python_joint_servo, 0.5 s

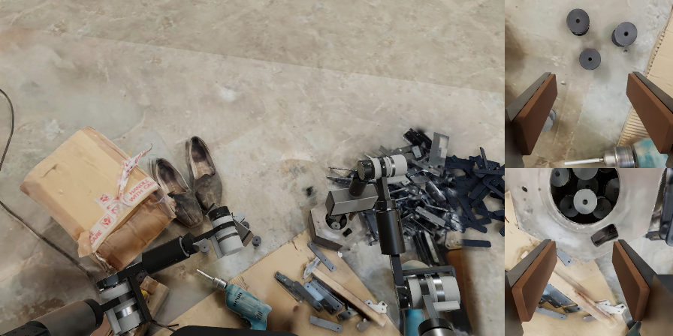R joints 149 -87 -107 -56 17 118 -1, 563 -305 177, -10 -2 -100, 24 -97 0, 37. L joints -119 -107 151 -78 -12 96 -30, 503 43 145, 16 -11 -98, -56 -83 0, 46. Camera 79 -25 1445, 45 2 -89, 7 -100 1
right.servo_j([2.593, -1.516, -1.863, -0.975, 0.296, 2.059, -0.013])
right.gripper.move(0.037)
left.servo_j([-2.077, -1.873, 2.629, -1.356, -0.208, 1.678, -0.525])
left.gripper.move(0.046)

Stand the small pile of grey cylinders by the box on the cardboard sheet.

finish()
